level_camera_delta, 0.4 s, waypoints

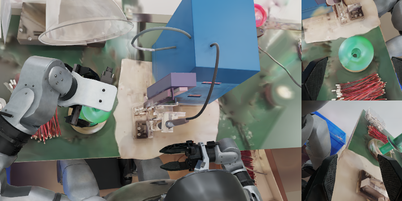R 278 772 -34, -96 24 -11, -24 -58 78, 49. L 76 644 87, 55 82 -13, -25 1 -97, 82. Camera 852, 29 94 15, 95 -30 0

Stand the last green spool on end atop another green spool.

done
